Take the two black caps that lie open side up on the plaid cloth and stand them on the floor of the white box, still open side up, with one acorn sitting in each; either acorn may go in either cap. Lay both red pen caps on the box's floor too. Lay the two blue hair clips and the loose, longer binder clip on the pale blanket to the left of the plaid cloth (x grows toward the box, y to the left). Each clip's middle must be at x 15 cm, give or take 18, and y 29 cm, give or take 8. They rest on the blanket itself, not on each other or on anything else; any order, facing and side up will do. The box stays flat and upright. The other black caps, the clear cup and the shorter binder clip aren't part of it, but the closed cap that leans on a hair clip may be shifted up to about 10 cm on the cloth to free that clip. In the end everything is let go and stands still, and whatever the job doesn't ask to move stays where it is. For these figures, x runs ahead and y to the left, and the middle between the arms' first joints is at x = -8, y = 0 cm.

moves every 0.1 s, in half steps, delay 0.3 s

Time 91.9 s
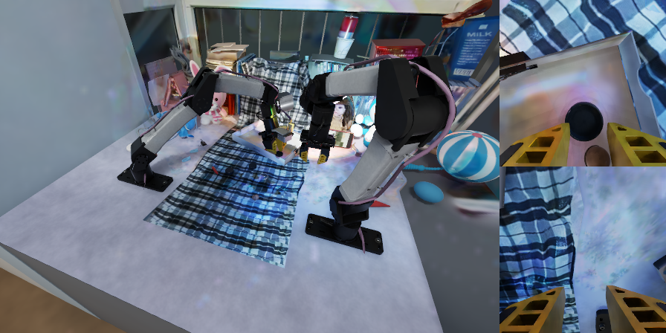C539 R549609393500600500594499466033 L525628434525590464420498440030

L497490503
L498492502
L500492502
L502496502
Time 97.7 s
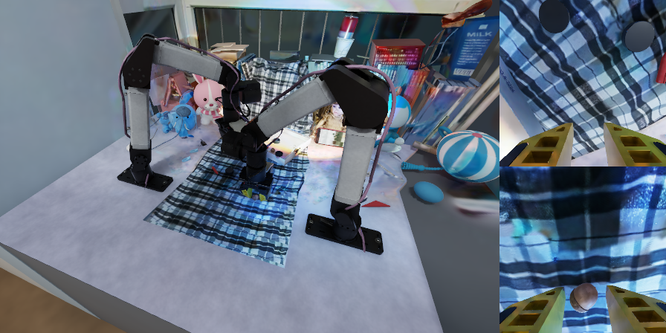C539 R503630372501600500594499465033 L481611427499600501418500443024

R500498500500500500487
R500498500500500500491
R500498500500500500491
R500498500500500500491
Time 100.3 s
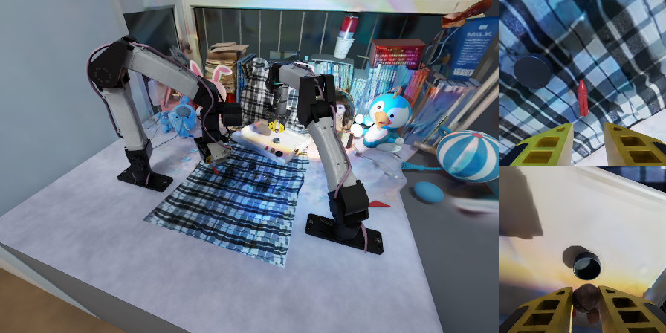C539 R527618458500600501593501463020 L463620408494600500415495447024

R503502503 L508488500500498492500
R504502501 L506492501501498494500
R502502502
R502504502
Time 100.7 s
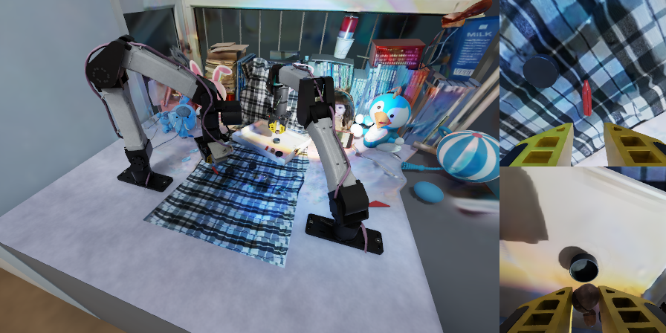C539 R527619457500600500594500465020 L465619408497600500415498447024

R502504502
R502504502
R502504502
R502504500
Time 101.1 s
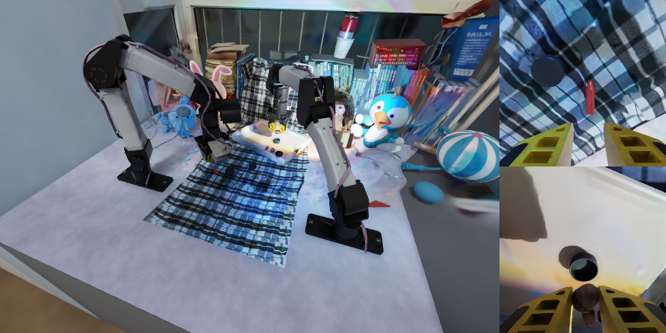C539 R527619457500600500594500466020 L465618408499600500416500446024

hold
hold
hold
R497512495 L494520501500496500500
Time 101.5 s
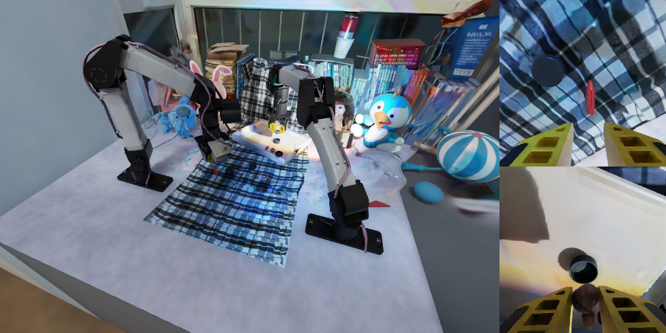C539 R528619458500600500594500466020 L465618408499600500416500446024

R493522494 L490538500500492500500
R493526496 L492554500500494500500
R491514504506500501490 L502556502
R492504510510500502490 L514550503
R493498513510500502490 L514546503
R493494513510502502490 L514530503
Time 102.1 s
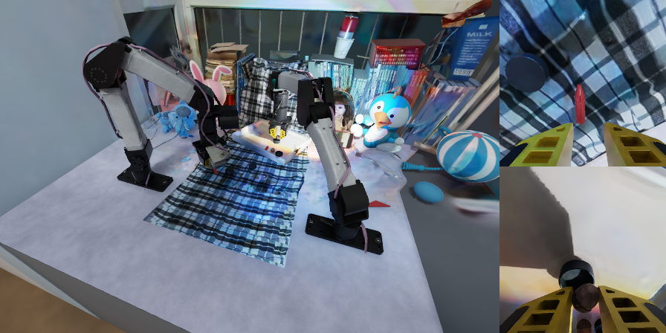C539 R528626455502600495594497466020 L462624408498600500417498444024

R492494510510502502490 L512516503
R492494510508500502490 L507508504
R494494509508500502490 L503506503
R493494511508502502490 L502506502
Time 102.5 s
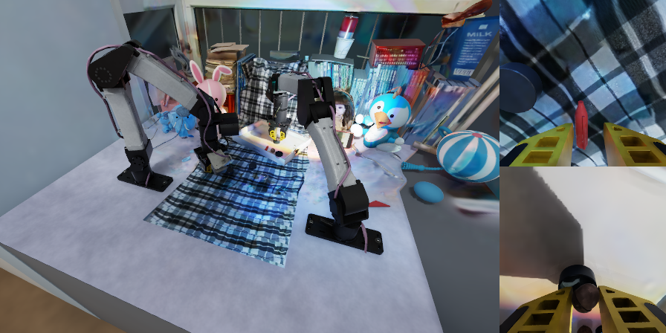C539 R528627455501600495594497466020 L463629408499600500417499444024

R493494511508502502490 L500506500
R496494509 L500506500
R496494507
R497492505
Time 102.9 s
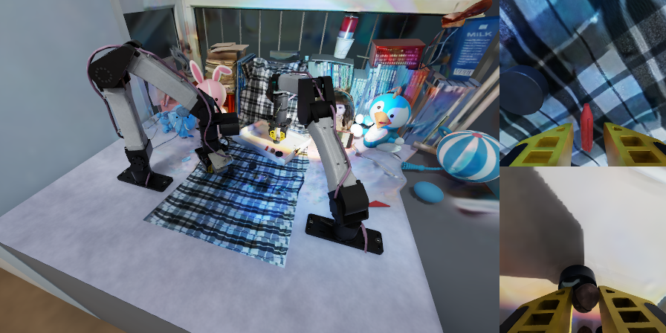C539 R528627456501600496594498466020 L464630408500600500417500444024

R497490503
R498490502502500500514 L502498500500498500476
R498490502502500500511 L500498500500498500476
R498492502502500500508 L502498500500500500492
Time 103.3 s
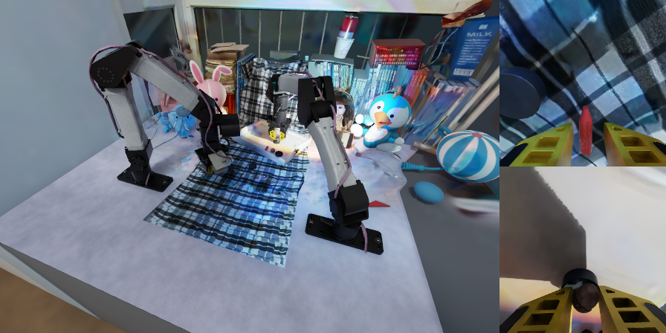C539 R528627456501600497594499465020 L464630408499600500417500444024

R500492498 L502498500500500500494
R501492496 L502498500500500500494
R501492496 L502498500500500500494
R501492496
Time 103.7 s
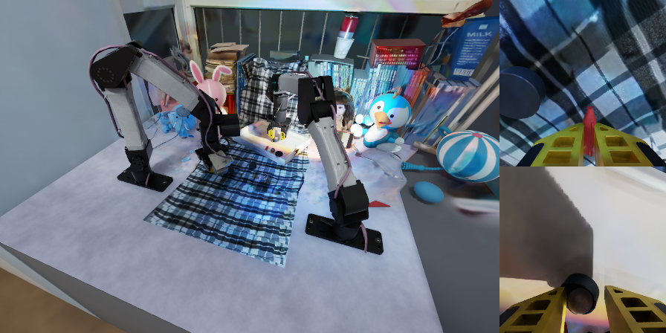C539 R528627457500600499594500465031 L464631408499600500418499443006

R501492496
R501492496
R501494496
R500496498
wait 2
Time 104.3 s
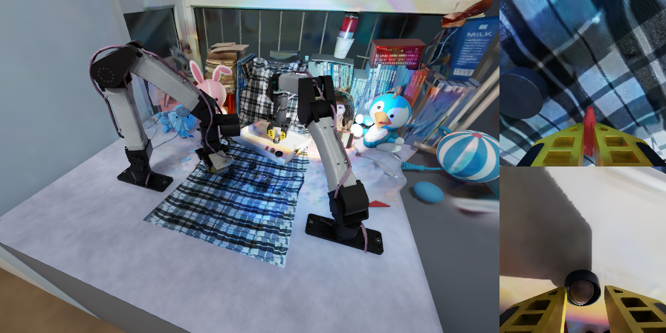C539 R528627457500600499594500465031 L464630408499600500418500443006

R498486498 L498482500
R498470500 L500462500
R495462493500486500500 L502428509
R492464488502472502500 L500400516
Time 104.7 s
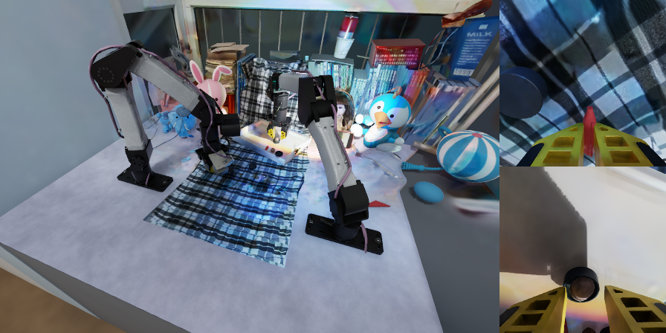C539 R528626457500600499594500465031 L464630408499600500418499443006

R491482465497444503500 L500396553500494498494
R486490452497422505500 L497408587500488500494
R481492449498404510500 L495448624499466506494
R473494455501396515500 L500478639496452507494
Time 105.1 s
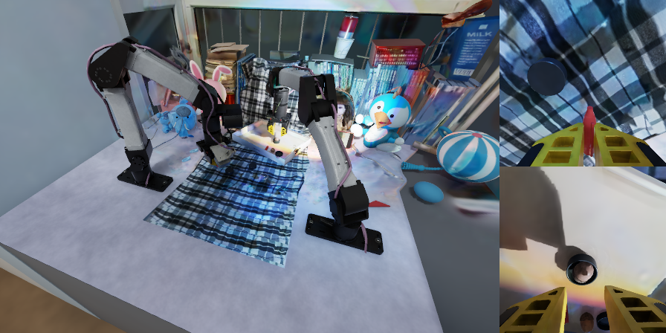C539 R527621456500600499596500471031 L467620410500600501418501442006

R470496461502392517500 L502502630496450509494
R470498459502390517500 L505506616497452505494
R473500465502400517500 L505500579500464502494
R474500468502410517500 L504498556500472502494
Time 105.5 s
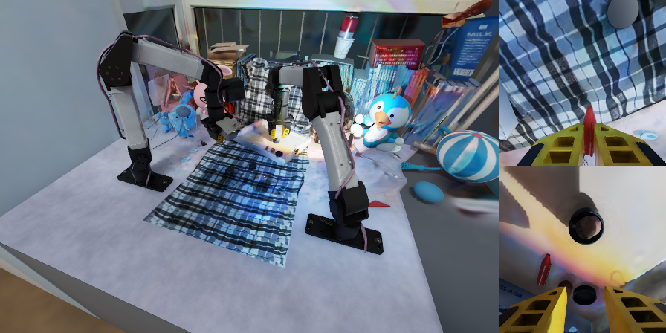C539 R527619446499600495599501512031 L469611431501600501433501426006

R478502481503430515500 L498498526500484502494
R482502488501446513500 L495502511500490502494
R484504497502466511500 L493502503
R486504499500478508500 L493502503
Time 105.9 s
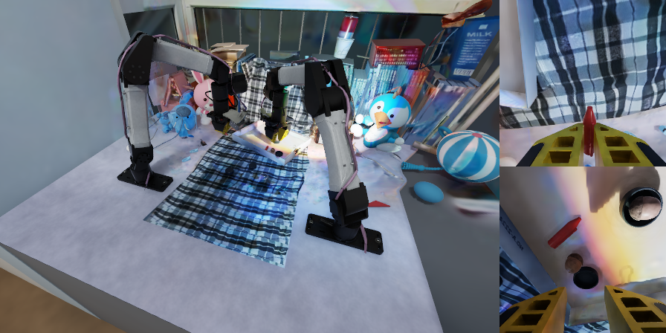C539 R524618439497600493583507555031 L470611445500600500448500414006

R488504499500488508500 L495502503
R487504501500492508500 L495502503
R487504501499494506500 L495502503
R489504502499496506500 L495502503
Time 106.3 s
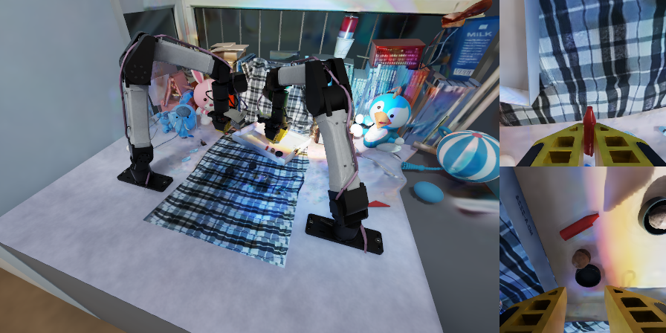C539 R523618438496600492573508568031 L470611445499600500450500413006

R489504502499496506500 L496502501
R493504503
R495504503
R498504502
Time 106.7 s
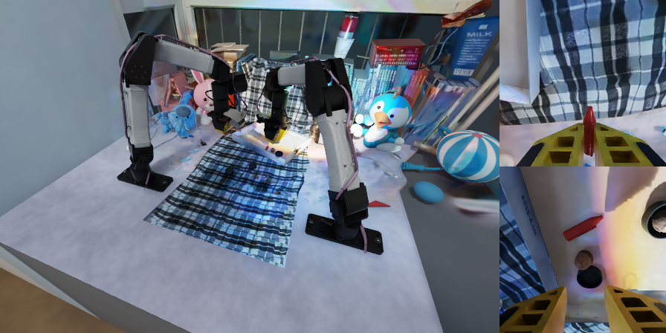C539 R522618438495600492572509569031 L470611446499600500451500413006

R500504502
R502504502
R502504502
hold
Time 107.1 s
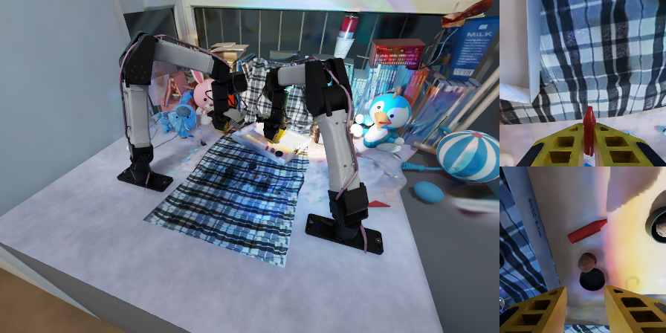C539 R522618438493599492571511570031 L470611446499600500451500413006

R502504502
R502504502
hold
R502504500
R502506500
R502506500
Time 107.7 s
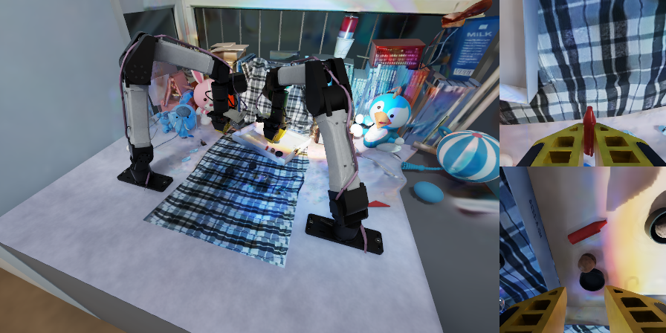C539 R521618438493599492571510570031 L470612446499600500451499413006

R502506500
R502504498
R502504498
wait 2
R498516500
R494532499
R494544499
R497554495
R497550495
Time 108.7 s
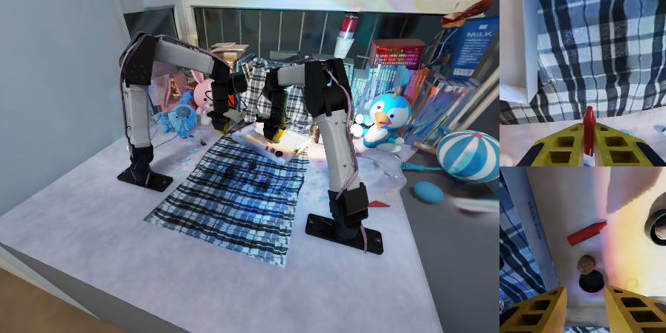C539 R521618439493599493571510570031 L470612446499600500451499413006

R496542499
R496526499
R496514499
R497508495
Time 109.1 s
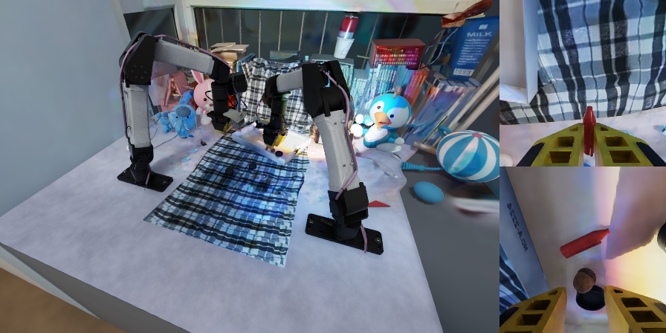C539 R521625438493599491571511570031 L470612446499600500451499413006

R497508493
R498508491
R498508491
R498506491
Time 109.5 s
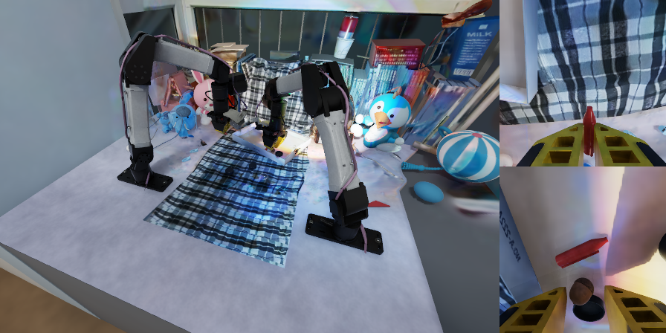C539 R521627439493599493571510570031 L470612446499600500451499413006

R497502495
hold
hold
R502498500500502500479
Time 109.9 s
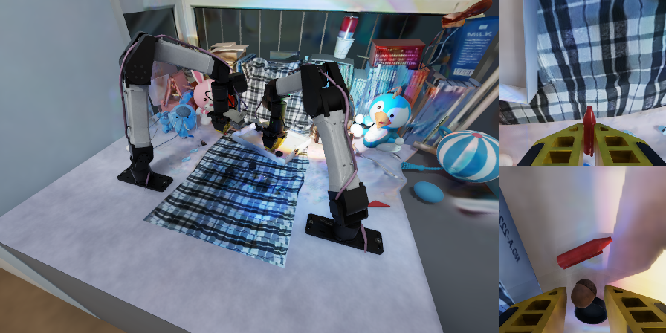C539 R521628438493599492570511570031 L470612446499600500451499413006

R502498500500500500479
R502498500500500500489
R502498500500500500492
R502498500500500500492
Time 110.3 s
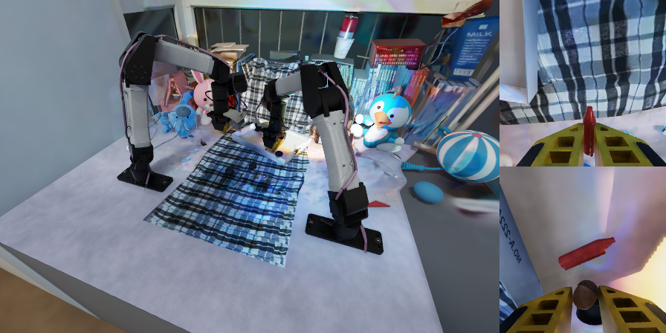C539 R521628438493599492571511570020 L470612446499600500451499413006

R502498500500500500492
R502482498
R502466498
R519464488505500497490
R533464483510500494490
R537474480511500494490
R533478489513500495490
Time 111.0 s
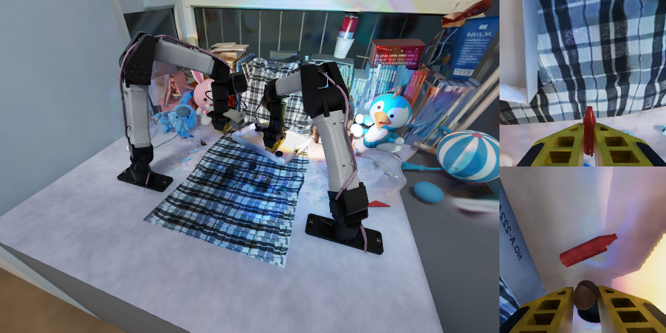C539 R521628437494599491571511570019 L470612446499600500451499413006

R521488507515500499490
R513496513514500501490
R508492518512498501490
R506488518512498501490
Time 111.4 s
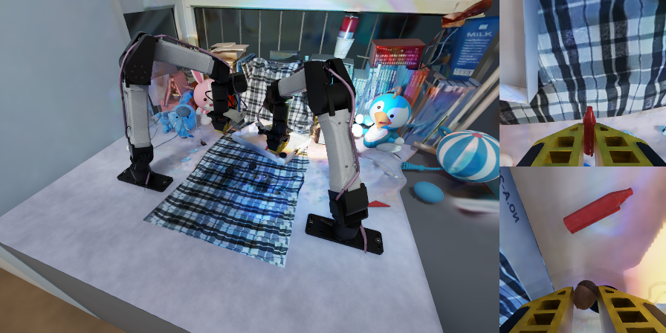C539 R525628432497599490571509570019 L470612446499600500451500413006

R506488518510498500490
R507488516510498502490
R506488518510498502490
R507488516510498500490
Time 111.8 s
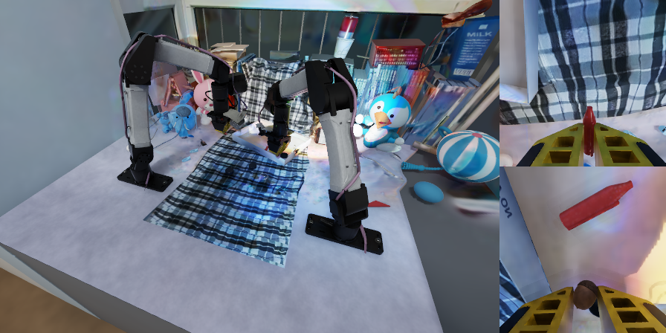C539 R525628432497600491571508570019 L470612446499600500451500413006

R507488516510500500490
R505488513508500500490
R503490507
R498490500
R497492495
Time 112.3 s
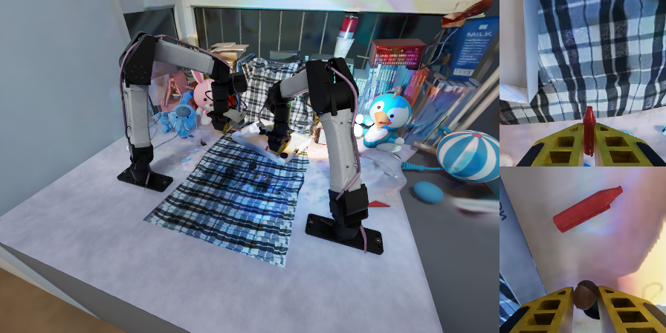C539 R526628433497600495571506571019 L470612446499600500451500413006

R497494493
R497496493
R497498493
R499500494
